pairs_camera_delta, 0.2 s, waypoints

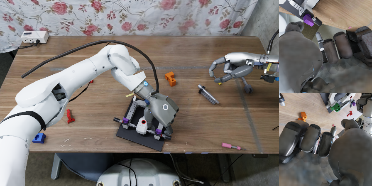R 279 -57 758, -66 64 39, 23 67 -71, 20, tips -49 -139 237, -47 -166 236, -18 -133 140, 0 -134 138, 15 -145 126. L 80 144 799, 6 56 83, 96 21 -21, 37, tips -64 140 220, -64 187 220, -27 150 121, -12 153 121, 8 162 108. Camera 866, 0 -55 -84

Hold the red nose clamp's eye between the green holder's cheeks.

R: position x=+0 y=+0 z=+0 rotation rx=+0.3 ry=+0.4 rz=-0.1 grip=+2 thumb thumb_x=+0 thumb_y=-1 thumb_z=+0 index index_x=+0 index_y=+1 index_z=+0 little little_x=+0 little_y=+0 little_z=+0 | L: position x=-4 y=-19 z=-21 rotation rx=+1.0 ry=-0.3 rz=+0.8 grip=+1 thumb thumb_x=+1 thumb_y=+1 thumb_z=+0 index index_x=+0 index_y=-1 index_z=+0 middle middle_x=+0 middle_y=+0 middle_z=+0 ring ring_x=+0 ring_y=+0 ring_z=+0
